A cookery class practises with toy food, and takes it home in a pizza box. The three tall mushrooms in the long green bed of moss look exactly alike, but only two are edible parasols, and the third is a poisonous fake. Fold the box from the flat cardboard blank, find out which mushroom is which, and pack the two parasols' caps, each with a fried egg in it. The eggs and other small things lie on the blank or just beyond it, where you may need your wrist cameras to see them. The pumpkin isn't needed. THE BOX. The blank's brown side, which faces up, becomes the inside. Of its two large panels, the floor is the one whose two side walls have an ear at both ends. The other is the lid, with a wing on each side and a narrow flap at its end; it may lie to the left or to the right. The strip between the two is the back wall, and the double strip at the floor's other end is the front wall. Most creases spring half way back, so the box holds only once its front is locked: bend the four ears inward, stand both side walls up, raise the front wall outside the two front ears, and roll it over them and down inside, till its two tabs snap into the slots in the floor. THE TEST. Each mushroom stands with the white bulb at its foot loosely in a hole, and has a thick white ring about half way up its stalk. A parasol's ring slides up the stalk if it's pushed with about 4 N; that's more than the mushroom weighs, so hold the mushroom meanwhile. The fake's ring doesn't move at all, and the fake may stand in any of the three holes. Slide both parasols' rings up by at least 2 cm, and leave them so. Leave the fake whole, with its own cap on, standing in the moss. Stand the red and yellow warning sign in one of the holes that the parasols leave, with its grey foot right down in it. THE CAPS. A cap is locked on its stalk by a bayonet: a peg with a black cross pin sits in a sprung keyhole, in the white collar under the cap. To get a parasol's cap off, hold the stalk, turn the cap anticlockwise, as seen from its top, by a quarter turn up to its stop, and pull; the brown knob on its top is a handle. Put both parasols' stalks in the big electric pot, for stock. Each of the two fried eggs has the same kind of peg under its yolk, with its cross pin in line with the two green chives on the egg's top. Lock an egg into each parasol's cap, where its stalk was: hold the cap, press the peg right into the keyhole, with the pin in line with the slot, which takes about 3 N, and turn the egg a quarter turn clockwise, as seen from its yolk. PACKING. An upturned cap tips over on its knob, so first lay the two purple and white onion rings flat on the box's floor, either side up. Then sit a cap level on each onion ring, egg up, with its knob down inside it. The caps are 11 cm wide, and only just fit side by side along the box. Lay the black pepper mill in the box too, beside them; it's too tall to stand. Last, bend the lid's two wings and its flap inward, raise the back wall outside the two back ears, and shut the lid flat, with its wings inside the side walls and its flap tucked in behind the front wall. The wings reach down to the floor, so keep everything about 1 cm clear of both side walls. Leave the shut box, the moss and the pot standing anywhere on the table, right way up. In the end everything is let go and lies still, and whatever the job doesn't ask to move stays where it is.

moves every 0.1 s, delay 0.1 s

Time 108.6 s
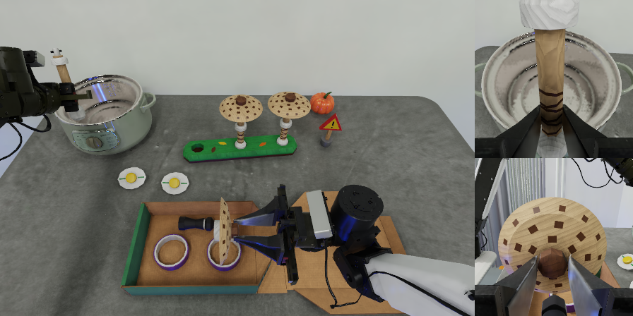C549 R497599300400500501501503600026 L402592382497556582600497506018

L488503499500495502490
L488502500500495502490
L488499500500495503490
L488500500500495503490
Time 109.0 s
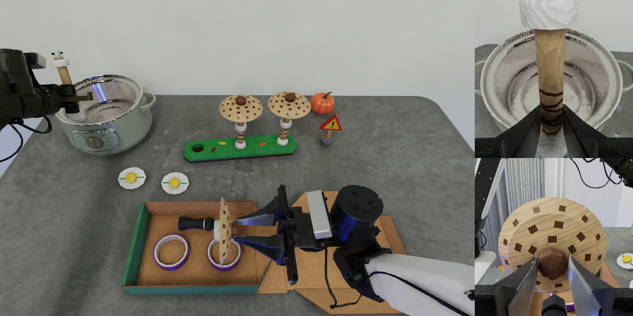C549 R497599300400500501501503600026 L402593382497557582600497506018

L488500500500495502490
L488500500500495502490
L488500500500495502490
L485503518500495503490
L482506537500494503490
L480522540496493503490
L480534534491493503490
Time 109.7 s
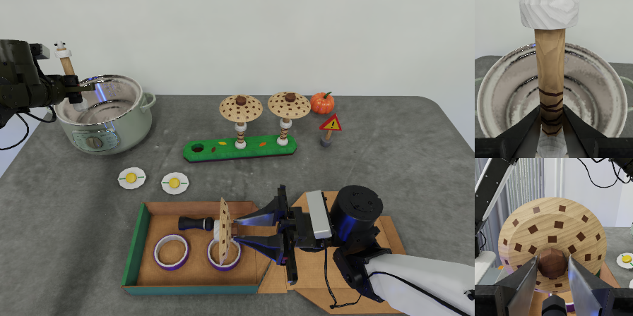C549 R496599300400500501501503600026 L401594394496556583600497506018

L482543521487494502490
L484550510485494502490
L485546503486495502490
L485540501488495502490
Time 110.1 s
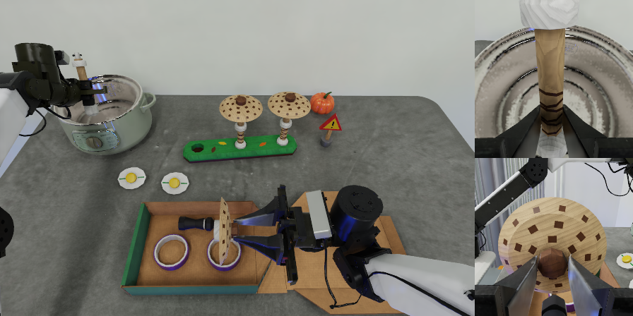C549 R496599300400500501501503600026 L400609401496567574600498507018

L486525499492495503531
L486513497495495503531
L486506497497495503525
L486507497498495503506
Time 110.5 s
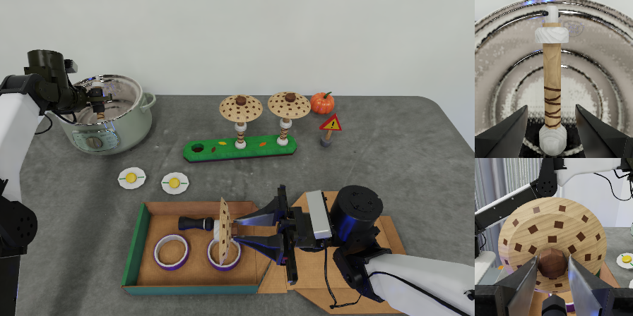C549 R496599300400500501501503600026 L400612402496570571600498508047

L487510496497495503500
L486506498498495503500
L486501499500495503500
L487504498499495503500
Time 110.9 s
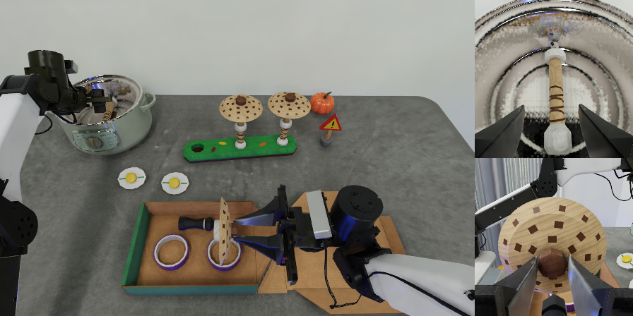C549 R496599300400500501501503600026 L400613401496571571600498508047

L486507498498495503500
L486503499499496503500
L487505498498496503500
L486510497497495503500
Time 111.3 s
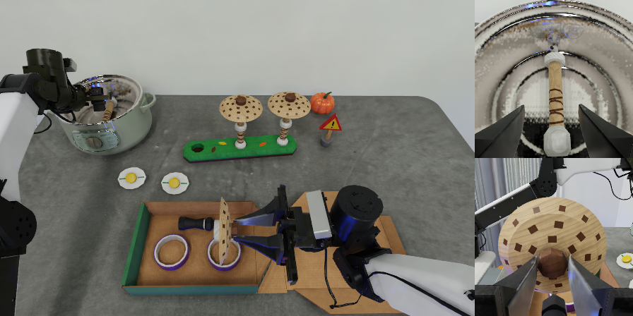C549 R496599300400500501501503600026 L399612402496570571600498508047

L487510497497495503500
L487509497498495503500
L487508498498496503500
L487503499499496503500
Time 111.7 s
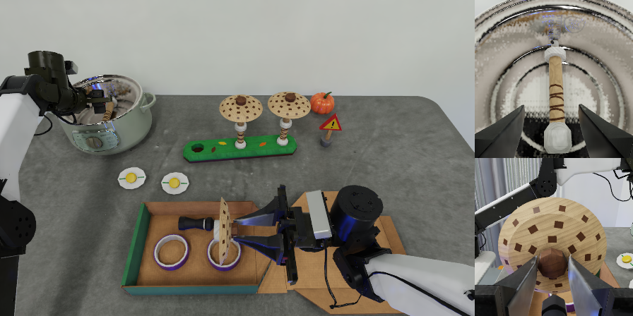C549 R496599300400500501501503600026 L399614401496571570600498508047

L487503499499495503500
L487509497497495503500
L487510497497495503500
L487509497497496503500
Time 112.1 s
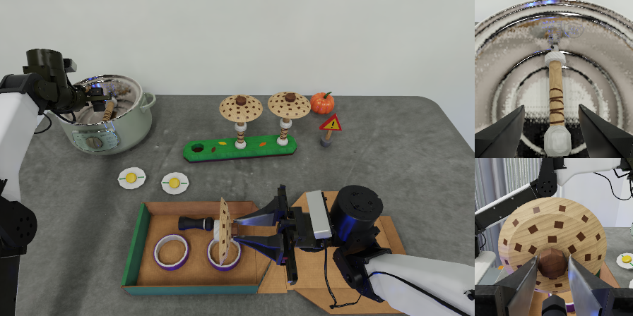C549 R496599300400500501501503600026 L399613401496570571600498508047

L487508497498496503500
L487508497498495503500
L486505499499495503500
L486501500500495503500
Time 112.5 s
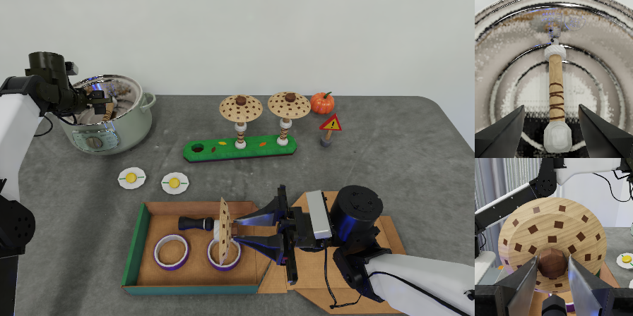C549 R496599300400500501501503600026 L399614401496571570600498508047

L487503499499496503500
L487507498498496503500
L487508497498495503500
L487508497497495503500
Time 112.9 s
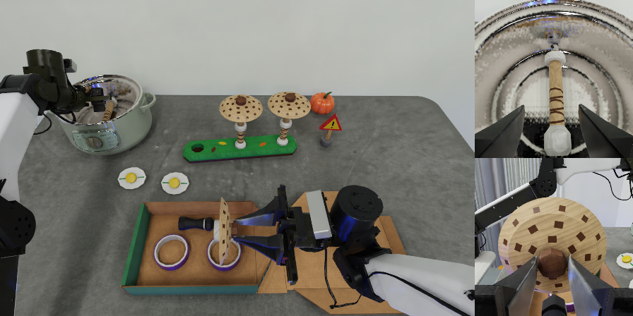C549 R496599300400500501501503600026 L399613401496570571600498508047

L486504499499495503500
L487505498498496503500
L487508498498496503500
L487507497498495503500
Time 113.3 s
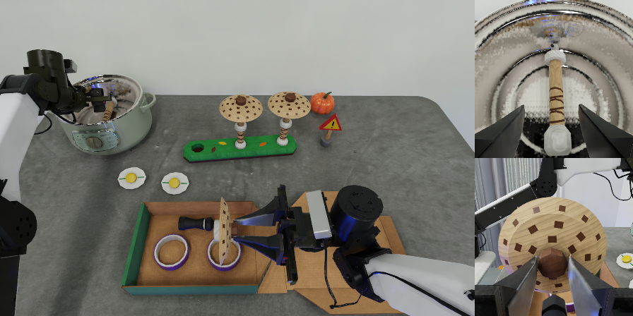C549 R496599300400500501501503600026 L399613401496571571600498508047

L487507497498495503500
L487502499499495503500
L487501499500496504500
L487505498498496503500
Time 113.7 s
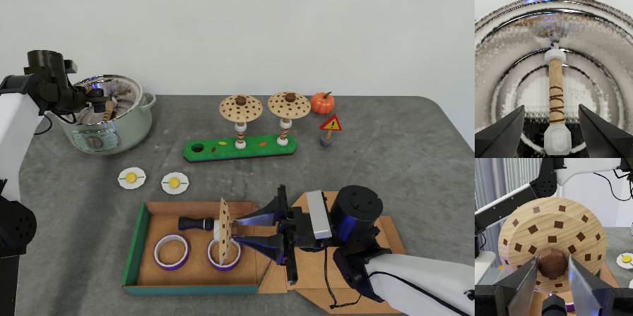C549 R496599300400500501501503600026 L399613401496571571600498508047

L487506498498495503500
L487506497498495503500
L487509497497495503500
L487503499499496503500
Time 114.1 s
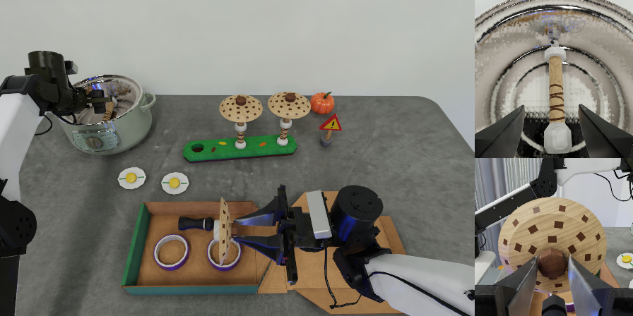C549 R496599300400500501501503600026 L399614401496571570600498508047

L487505498499496503500
L487509497497495503500
L486504499499495503500
L487504498499495503500
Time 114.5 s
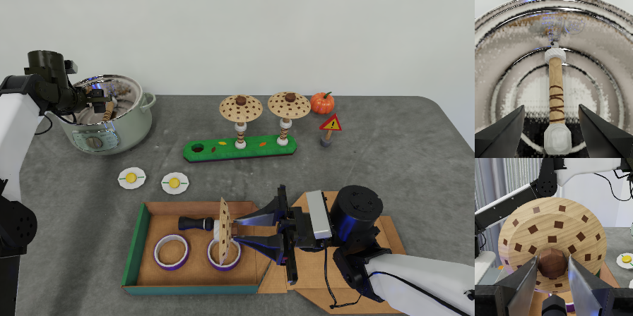C549 R496599300400500501501503600026 L399613401496570571600498508047

L487508497498496503500
L487503499499496504500
L487501499500495504500
L487504498499495503500
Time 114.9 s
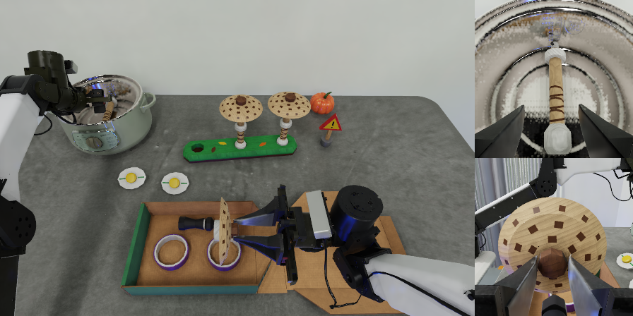C549 R496599300400500501501503600026 L399613401496571571600498508047

L487506498498495503500
L487503499499496503500
L487507498498496503500
L487509497497496503500
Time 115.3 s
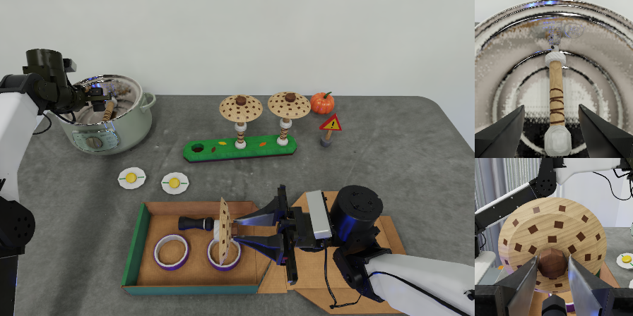C549 R496599300400500501501503600026 L399613401496570571600498508047

L487508498498495503500
L487509498498495503500
L487507498498495503500
L487502498499496503500
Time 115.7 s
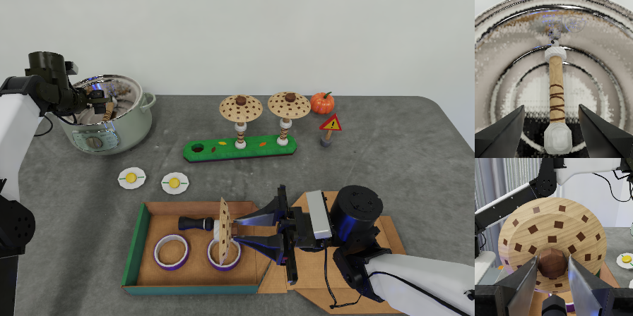C549 R496599300400500501501503600026 L399614401496571570600498508047

L487503498499496503500
L487506498498495503500
L487503499499495503500
L487505498498495503500
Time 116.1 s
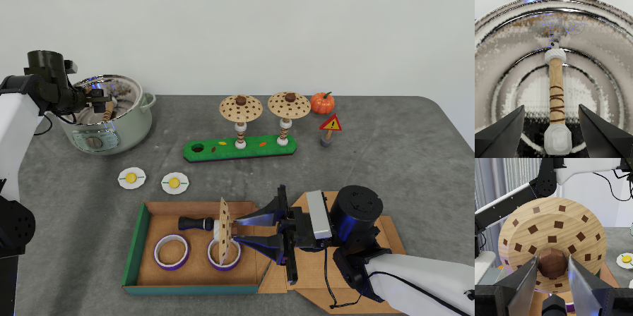C549 R496599300400500501501503600026 L399613401496570571600498508047

L487509497497496503500
L487510497497496503500
L487509497498496503500
L487508498498495503500
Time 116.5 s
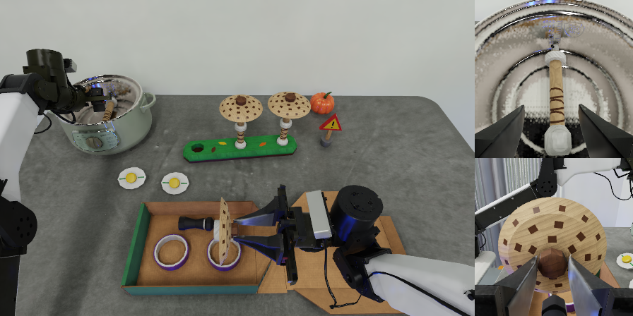C549 R496599300400500501501503600026 L399614401496571570600498508047

L487504499499495503500
L487503499499495503500
L487508497498496503500
L487508497498496503500
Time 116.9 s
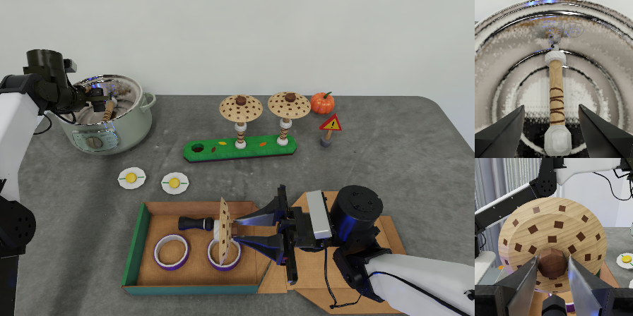C549 R496599300400500501501503600026 L399614401496571571600498508047

L487505499498495503500
L487501499499495503500
L487507497498495503500
L487511496497496503500
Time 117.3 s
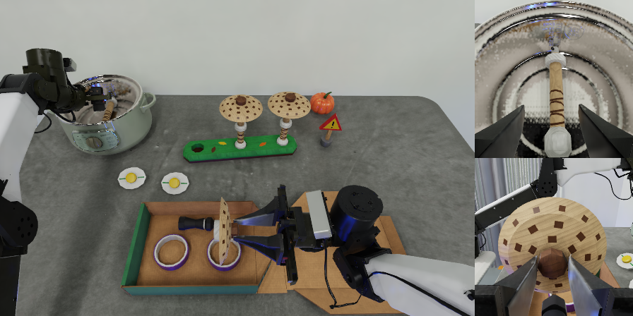C549 R496599300400500501501503600026 L399614401496571570600498508047

L487503499499496503500
L489485490500496503500
L491476479499496503500
L496465469498496502500
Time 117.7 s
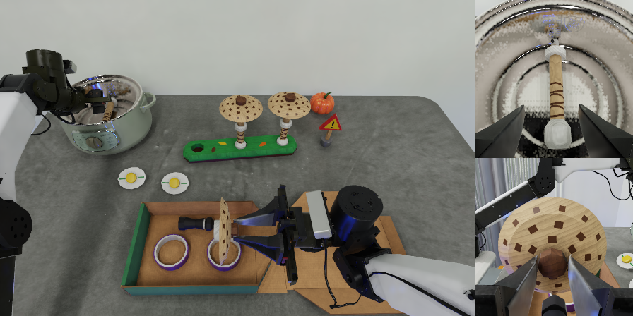C549 R496599300400500501501503600026 L400611397496572569600498508047

L502459464499497502500
L514475454493497502500
L523489448489496502500
L527508445487495502500
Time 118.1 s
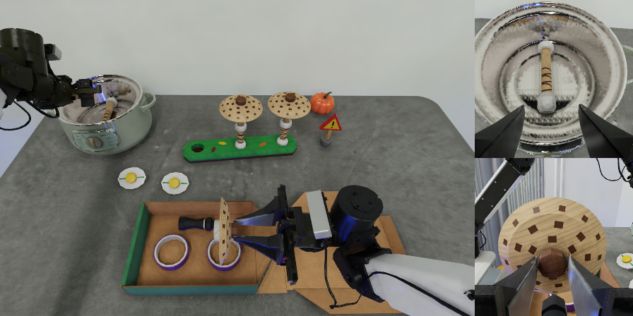C549 R496599300400500501501503600026 L408596382498575566600497506047

L525518445487495502500
L520531450489494503500
L518539455490494503500
L516544461492495504500
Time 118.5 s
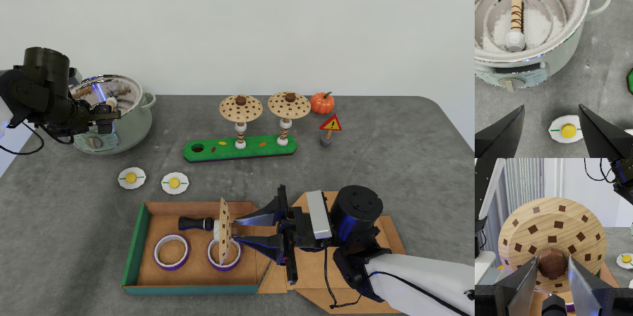C549 R496599300400500501501503600026 L422607361499585553600496507047

L514545464493495504500
L508535473495495504505
L503526481497495504505
L494512492500495504500
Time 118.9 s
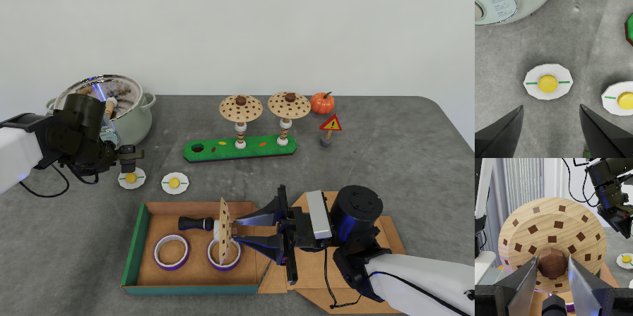C549 R496599300400500501501503600026 L431621349499589545600497508051

L490504498501496504500
L487499502501496505500
L487500501500496505500
L487500500500496505500
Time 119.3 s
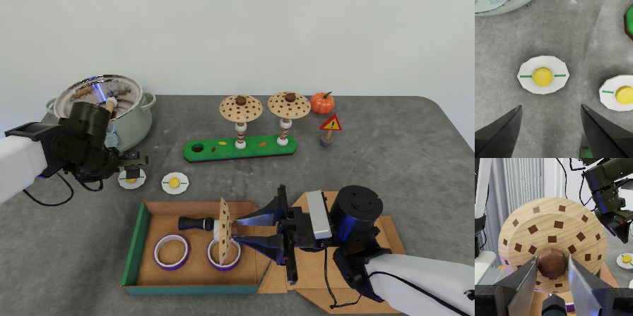C549 R496599300400500501501503600026 L431622348500589546600496508052

L487502500500496505500
L487502499500496505500
L487502500500496505500
L487501500500496505500
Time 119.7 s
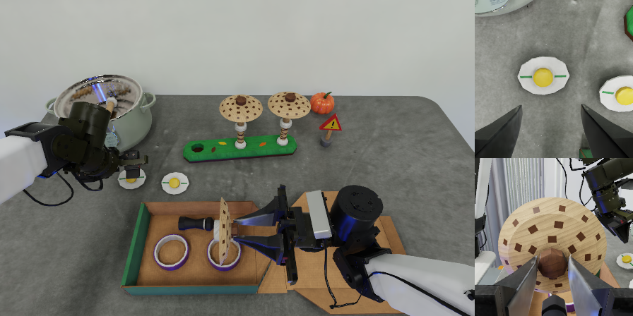C549 R496599300400500501501503600026 L431622348500589546600496508052

L487501500500496505500
L488501500500496505500
L487501500500496505500
L488500500500496505500
L486516509501496505500
L484531517502497506500
L483539520501497506496
L482536519502497506500
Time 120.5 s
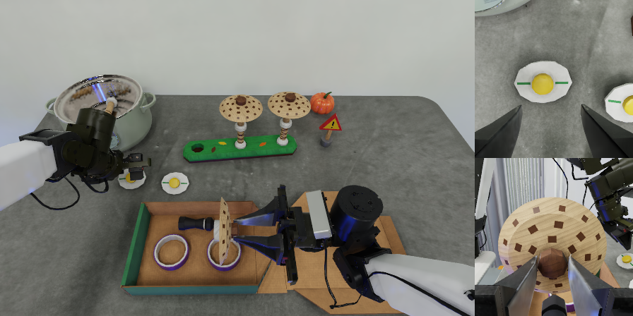C549 R496599300400500501501503600026 L431631353499588547600497509051

L484524516502497506494
L485517511501497506500
L486513508501496505495
L486512508501496505500
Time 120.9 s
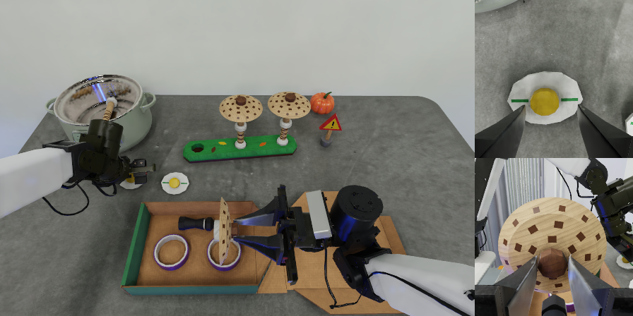C549 R496599300400500501501503600026 L430638357498588548600497509044

L486509505500496505500
L486504502500497505500
L486501502500497505500
L487501501500497505500
